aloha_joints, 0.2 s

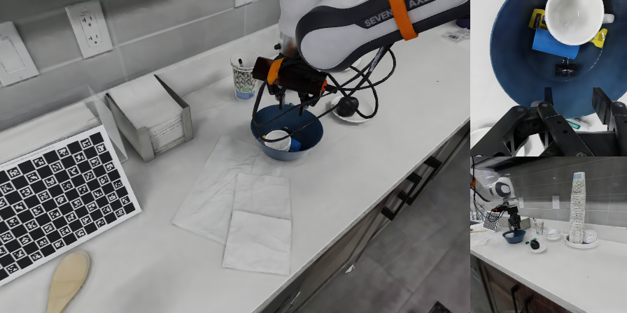R joints 20 24 -8 -103 -6 128 81, 644 113 103, 4 -12 -99, 90 44 -2, 47. Camera 258 602 592, 52 -42 -74, -62 -78 1
[0.344, 0.416, -0.145, -1.796, -0.113, 2.231, 1.417, 0.53]

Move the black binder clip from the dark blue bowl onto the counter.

[0.353, 0.423, -0.148, -1.812, -0.122, 2.268, 1.443, 0.53]
